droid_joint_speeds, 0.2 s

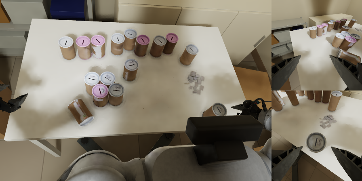R joints -29 28 -12 -123 61 13 17, 259 -366 131, 50 29 -82, 49 -87 0, 82. L joints 153 -22 -138 -82 -54 4 -51, 351 508 178, 71 -39 -58, -48 -88 1, 83. Camera 2 179 856, 45 -16 -88, -9 -99 14

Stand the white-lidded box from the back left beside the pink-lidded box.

[-0.02, -0.54, -0.32, 0.29, 0.03, -0.21, -0.38, 0.01, 0.00, 0.00, 0.00, 0.00, 0.00, 0.00, 0.00, 0.00]
